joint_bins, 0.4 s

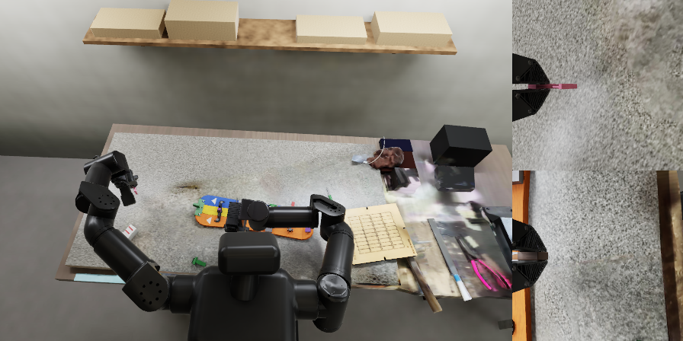R joints 110 -162 -88 -109 31 8 90, 317 62 66, 9 0 -100, 10 100 1, 10. L joints -107 53 -137 -47 -43 -48 -15, 532 573 80, 30 15 -94, -44 90 0, 6. Camera -151 -37 1344, 53 2 -85, 5 -100 0

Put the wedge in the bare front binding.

130 128 128 132 130 125 125 0 128 128 128 128 128 128 128 0
